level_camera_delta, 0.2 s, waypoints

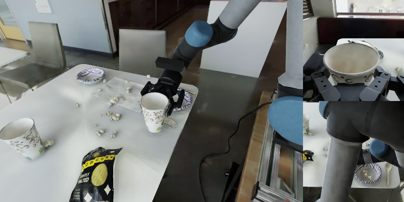R -6 356 410, -44 31 -84, -89 0 46, 80. Camera 457, -3 62 79, 100 4 0

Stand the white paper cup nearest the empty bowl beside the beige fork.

R501516500499500500500
